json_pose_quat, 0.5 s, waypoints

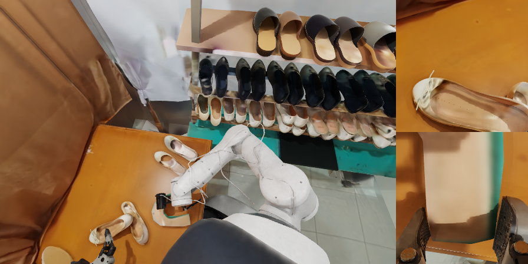R 279 -88 30, 4 4 -100, 66 -75 0, 56. L 455 237 210, 96 -16 -24, -16 -99 2, 120. Camera 186 -81 953, 22 -35 -91, -84 -54 0
{"right": {"position": [0.279, -0.088, 0.030], "rotation": [0.012, -0.935, -0.354, -0.028], "gripper": 0.056}, "left": {"position": [0.455, 0.237, 0.210], "rotation": [0.056, 0.787, -0.057, 0.612], "gripper": 0.120}}

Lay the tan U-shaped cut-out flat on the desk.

{"right": {"position": [0.279, -0.086, 0.013], "rotation": [0.009, -0.934, -0.357, -0.017], "gripper": 0.015}}
